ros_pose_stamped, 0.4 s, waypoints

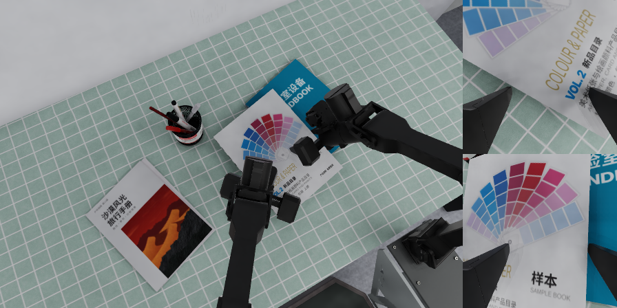R 378 -176 75, 37 37 -85, 21 -93 -31, 86. L 312 -16 58, 15 -39 -91, -77 -62 14, 86. Camera 230 121 908, 24 -13 -96, -49 -87 -1
right_pose: {position: {x: 0.3783, y: -0.1756, z: 0.0750}, orientation: {x: -0.959, y: -0.074, z: -0.206, w: 0.178}}
right_gripper: {position: 0.0860}
left_pose: {position: {x: 0.3115, y: -0.0161, z: 0.0583}, orientation: {x: 0.887, y: -0.409, z: 0.153, w: 0.151}}
left_gripper: {position: 0.0860}

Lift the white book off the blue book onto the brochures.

right_pose: {position: {x: 0.3669, y: -0.1440, z: 0.0789}, orientation: {x: -0.954, y: -0.081, z: -0.209, w: 0.198}}
left_pose: {position: {x: 0.3057, y: -0.0034, z: 0.0664}, orientation: {x: 0.875, y: -0.428, z: 0.158, w: 0.160}}
left_gripper: {position: 0.0858}
